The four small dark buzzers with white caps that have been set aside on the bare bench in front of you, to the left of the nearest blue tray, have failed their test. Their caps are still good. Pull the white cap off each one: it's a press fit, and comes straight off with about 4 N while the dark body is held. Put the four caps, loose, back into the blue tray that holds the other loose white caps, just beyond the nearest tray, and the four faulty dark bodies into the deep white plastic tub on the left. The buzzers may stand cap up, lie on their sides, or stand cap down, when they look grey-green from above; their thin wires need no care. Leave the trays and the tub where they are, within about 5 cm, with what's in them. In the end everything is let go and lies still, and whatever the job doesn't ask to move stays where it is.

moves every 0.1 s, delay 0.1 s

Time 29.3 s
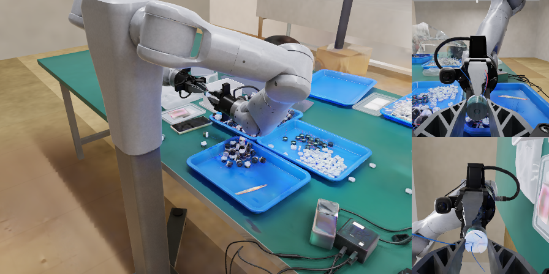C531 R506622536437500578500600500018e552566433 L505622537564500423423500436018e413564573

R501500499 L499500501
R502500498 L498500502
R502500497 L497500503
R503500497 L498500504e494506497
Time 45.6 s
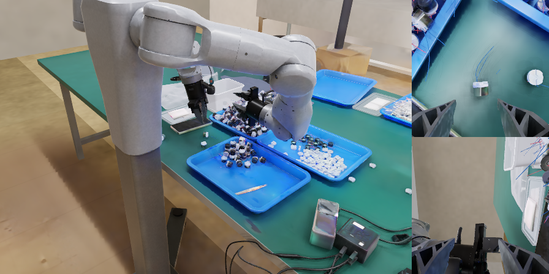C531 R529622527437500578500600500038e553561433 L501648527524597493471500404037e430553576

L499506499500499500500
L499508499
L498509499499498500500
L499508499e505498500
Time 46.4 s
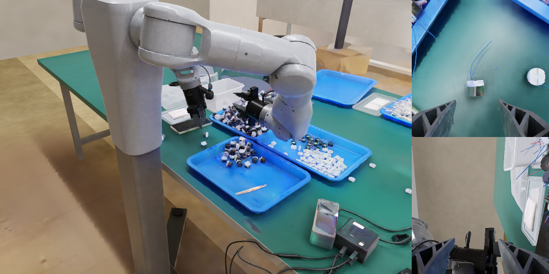C531 R529622527437500578500600500038e553561433 L500652526525597493473500404037e432552575

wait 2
L503508500500496500500
L505513499500494500500
L503514498500495500500
L503511498
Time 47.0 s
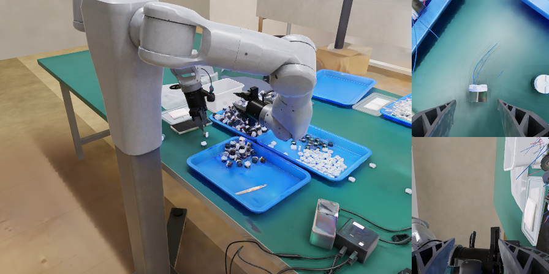C531 R529622527437500578500600500038e553561433 L502656527526596495479500402037e434554575

L502509498
L502508499
L502507499
L501507499
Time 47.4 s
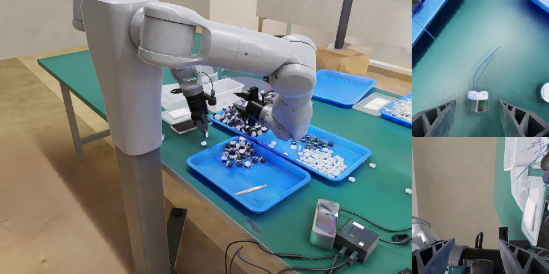C531 R529622527437500578500600500038e553561433 L503658526526596495480500402037e436556574

L501508499
L500507499
L499504499500500500462
L499501499500500500462
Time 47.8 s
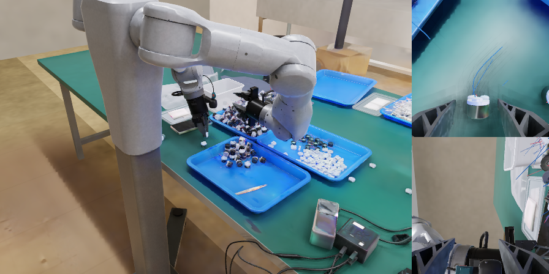C531 R529622527437500578500600500038e553561433 L503661526526596495480500402023e437557574

L499501500500500501477
L499501500500500501483
L499501500500500500483
L499501500500500500483
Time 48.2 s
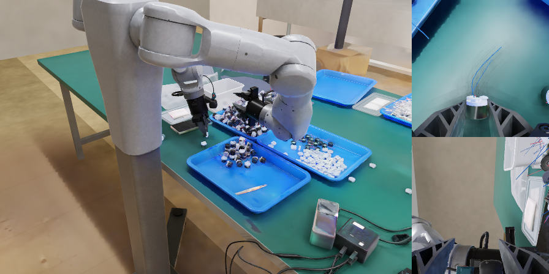C531 R529622527437500578500600500038e553561433 L503661526526597495480500402018e437557574

hold
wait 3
L499491500500501500490
L499482500500503500490
L505470502500508499490
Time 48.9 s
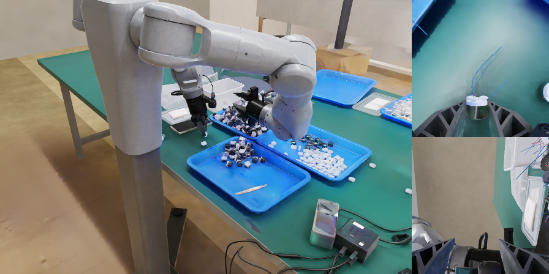C531 R529622527437500578500600500038e553561433 L502659526525597494479500402018e436556574

L509463503500513499490
L516462508501514498490
L519463511501514498490
L522465514501514498490
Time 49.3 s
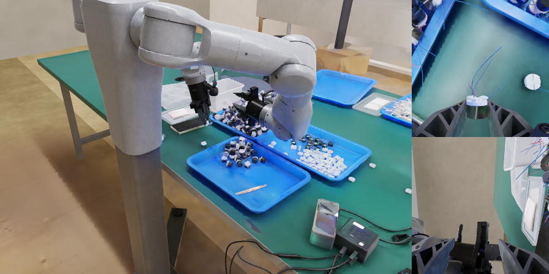C531 R529622527437500578500600500038e553561433 L504647527522597489461499408018e436547575

L525467516501514498490e511464497
L525468516501513498490e515461494
L525468518502514498490
L525469516502514499490
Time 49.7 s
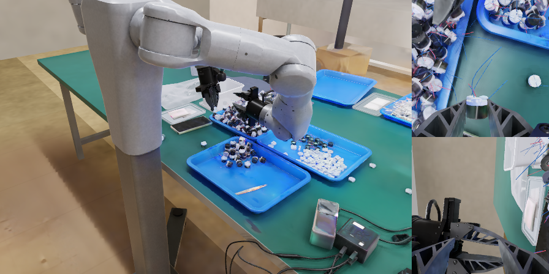C531 R529622527437500578500600500038e553561433 L513633532520597483440498420018e440534574

L525469515501514499490
L524478504501513498490
L521487496502510498490
L515492490501508499490
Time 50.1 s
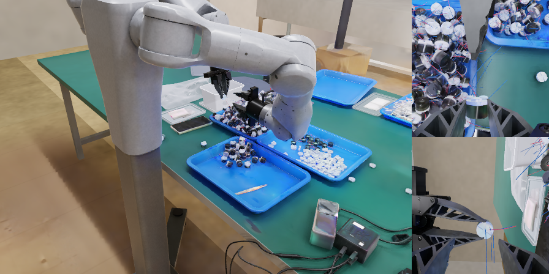C531 R529622527437500578500600500038e553561433 L521625534517597481427499432018e446526570

L513493493500506499490
L510494496500504499490e510491493
L508496496e509493494
L507497495
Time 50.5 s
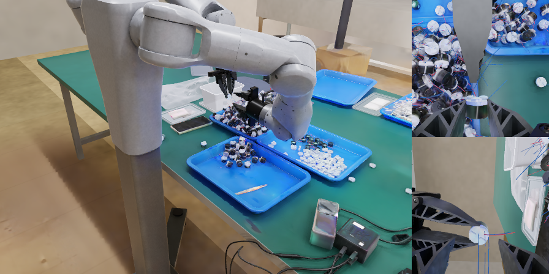C531 R529622527437500578500600500038e553561433 L525624531516597480423499436018e451524568

L507498494
L507498494
L506498494
L506498494
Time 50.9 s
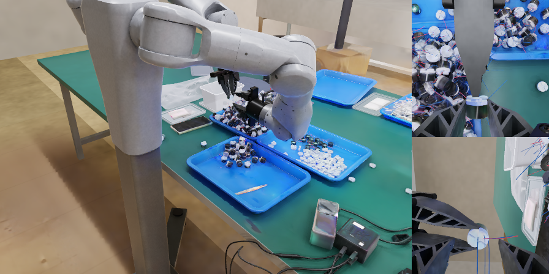C531 R529622527437500578500600500038e553561433 L526624530516597480423500436018e453524567

L504498496
L503498498
L502498499
L502498498
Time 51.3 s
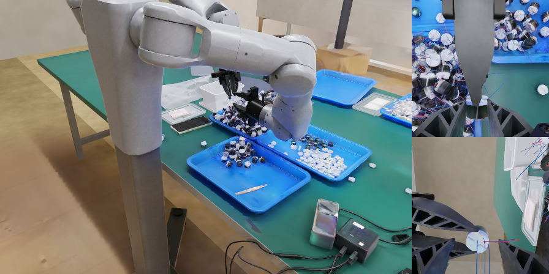C531 R529622527437500578500600500038e553561433 L527624529516597480423500436018e454524566

L502498498
L501498499
L501499500
hold
R499499500
R498499501
R498499501500500500463
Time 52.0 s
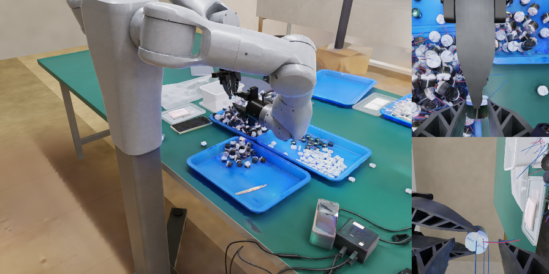C531 R528622527437500577500600500038e553561433 L528623529516597480423500436018e454524566

R500500500500500500463
R500500500500500500478
R500499500500500500483
R500499500500500500483
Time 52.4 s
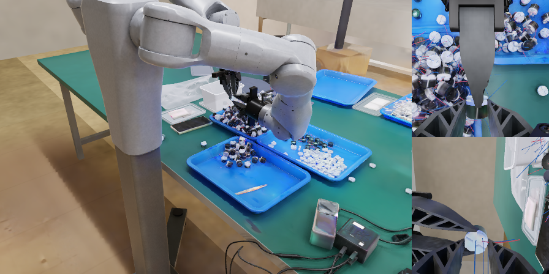C531 R528622528437500577500600500018e553561433 L528623529517597480423500436018e454524566

R500499500500500500483
R501500499 L499500501
R502500498 L498500502
R503500496 L497500503
R503500496 L497501503
R504501496 L496501505
R505502495 L495502507e499495499
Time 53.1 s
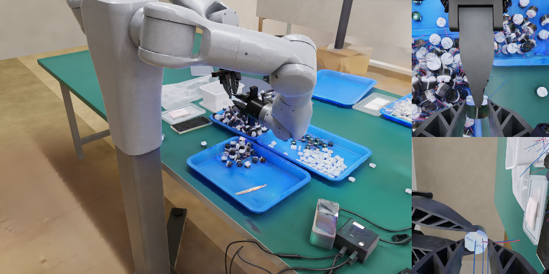C531 R528621527436499577500600501018e553561433 L528623528518596479422500437018e453523567

R506502495 L494502508e498495499
R507503494 L494503510
R507504495 L494504510502499502490
R507505495 L494505510502499502490
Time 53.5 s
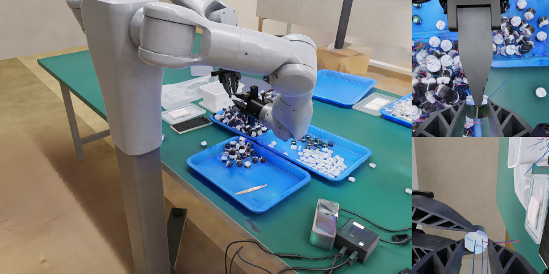C531 R528621527436498577499600502018e553561432 L528622528518596477422500438018e453522566

R507505495 L494505510502498502490
R507505495 L494505510502498502490
R507505495 L494505510502498502490
R507505495 L494505510503498502490
R507505495 L494505510503498502490
R507505496 L494505511502498503490
